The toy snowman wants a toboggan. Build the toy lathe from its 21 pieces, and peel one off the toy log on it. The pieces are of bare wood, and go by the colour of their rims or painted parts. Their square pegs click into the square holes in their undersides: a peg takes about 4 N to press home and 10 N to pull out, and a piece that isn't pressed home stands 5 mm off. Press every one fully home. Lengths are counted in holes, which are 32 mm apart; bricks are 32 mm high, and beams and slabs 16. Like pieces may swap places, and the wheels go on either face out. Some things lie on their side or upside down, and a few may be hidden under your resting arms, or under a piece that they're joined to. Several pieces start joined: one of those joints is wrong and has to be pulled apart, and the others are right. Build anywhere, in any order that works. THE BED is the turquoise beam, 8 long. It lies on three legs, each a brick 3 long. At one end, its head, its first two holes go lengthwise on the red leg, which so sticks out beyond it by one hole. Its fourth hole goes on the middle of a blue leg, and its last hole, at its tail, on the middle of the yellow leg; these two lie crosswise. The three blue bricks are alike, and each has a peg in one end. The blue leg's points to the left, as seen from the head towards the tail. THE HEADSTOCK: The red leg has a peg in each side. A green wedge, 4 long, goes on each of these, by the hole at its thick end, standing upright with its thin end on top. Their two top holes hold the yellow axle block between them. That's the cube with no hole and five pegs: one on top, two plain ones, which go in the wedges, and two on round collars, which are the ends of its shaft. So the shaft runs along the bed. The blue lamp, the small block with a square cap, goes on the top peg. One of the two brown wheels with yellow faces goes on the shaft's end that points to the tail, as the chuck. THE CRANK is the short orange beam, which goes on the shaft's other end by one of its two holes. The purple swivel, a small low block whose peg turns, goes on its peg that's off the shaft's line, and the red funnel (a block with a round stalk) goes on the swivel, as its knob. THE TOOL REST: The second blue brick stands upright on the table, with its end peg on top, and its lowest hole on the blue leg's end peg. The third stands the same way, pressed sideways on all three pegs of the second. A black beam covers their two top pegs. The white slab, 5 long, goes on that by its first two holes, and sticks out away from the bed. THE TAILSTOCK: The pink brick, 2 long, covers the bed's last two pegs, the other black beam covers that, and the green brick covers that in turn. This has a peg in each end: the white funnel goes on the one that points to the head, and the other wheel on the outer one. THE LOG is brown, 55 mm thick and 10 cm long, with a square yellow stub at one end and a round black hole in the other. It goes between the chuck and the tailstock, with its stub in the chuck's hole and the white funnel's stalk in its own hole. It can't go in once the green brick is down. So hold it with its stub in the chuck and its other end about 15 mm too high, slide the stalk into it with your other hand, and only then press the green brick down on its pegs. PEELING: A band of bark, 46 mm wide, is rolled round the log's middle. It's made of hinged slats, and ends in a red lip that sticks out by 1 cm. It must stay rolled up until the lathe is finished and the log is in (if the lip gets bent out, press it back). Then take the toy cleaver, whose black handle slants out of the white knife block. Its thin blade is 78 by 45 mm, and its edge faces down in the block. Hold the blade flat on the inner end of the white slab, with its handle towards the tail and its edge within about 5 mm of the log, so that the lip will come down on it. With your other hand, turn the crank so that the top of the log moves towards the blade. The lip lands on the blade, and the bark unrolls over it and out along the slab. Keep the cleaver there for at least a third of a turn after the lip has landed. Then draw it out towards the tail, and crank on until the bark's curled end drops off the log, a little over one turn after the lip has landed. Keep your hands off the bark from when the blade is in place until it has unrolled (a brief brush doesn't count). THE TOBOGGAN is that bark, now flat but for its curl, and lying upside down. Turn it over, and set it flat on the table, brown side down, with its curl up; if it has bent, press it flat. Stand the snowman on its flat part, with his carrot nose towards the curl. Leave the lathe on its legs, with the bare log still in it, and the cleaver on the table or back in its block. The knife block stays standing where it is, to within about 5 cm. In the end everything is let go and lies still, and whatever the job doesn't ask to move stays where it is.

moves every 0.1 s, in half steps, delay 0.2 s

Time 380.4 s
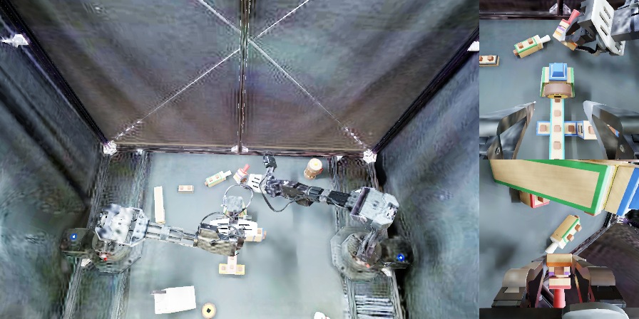C564 R507791368428560535434425495031 L501773328505578563400503505060

R460440500493458544490 L500540523504502507500
R476436498493458544490 L500532514504502507500
R487434496494458542490 L500528508504500507500
R501432496494458542490 L500524506504502507500
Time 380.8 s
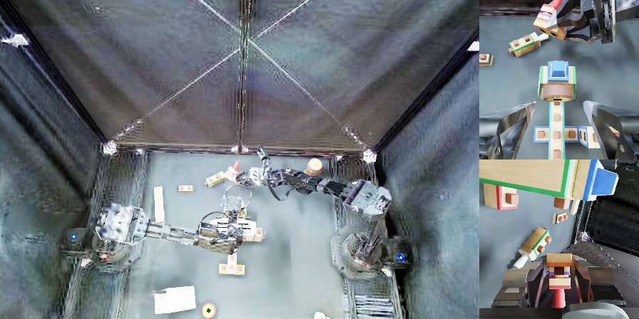C564 R501785368410543512456411486031 L501778330507577563400504506060

R513432496494458542490 L500524506504502507500
R520450497495458541490 L499524504504500507500
R523472503495460541490 L500524506504500507500
R509508497497474528490 L500524506504502507500
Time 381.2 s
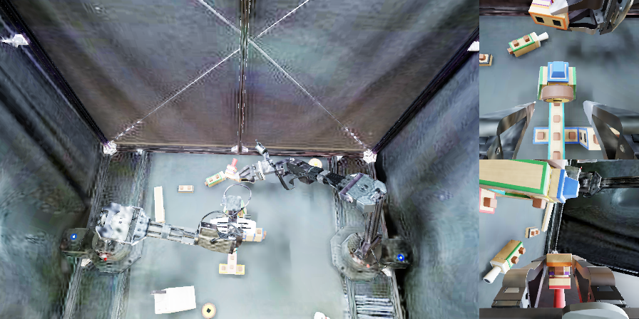C564 R502777366404524490478404484031 L501778331507577563400504506060

R493536487500488517490 L500524506504500507500
R486534480501496510490 L499524504504500507500
R486522472501498507490 L500524506504500507500
R489514472500498506490 L500522506504500507500
